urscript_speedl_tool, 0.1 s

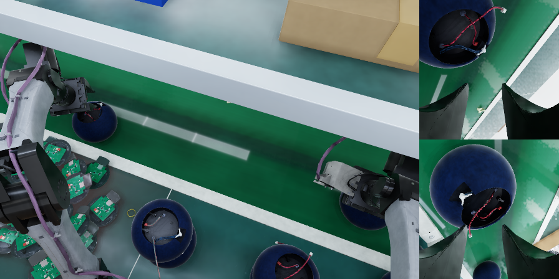R 404 669 241, 17 90 39, 39 -43 82, 41. L -346 648 531, -8 86 50, -16 -50 85, 40. Camera 809, 0 85 52, 100 0 0

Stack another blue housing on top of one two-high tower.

speedl(in_tool([-0.008, 0.008, 0.015, 0.00, 0.00, 0.00]), a=5) # right
rq_move(134) # right
speedl(in_tool([0.010, 0.023, 0.022, -0.02, 0.04, -0.07]), a=5) # left
rq_move(137) # left
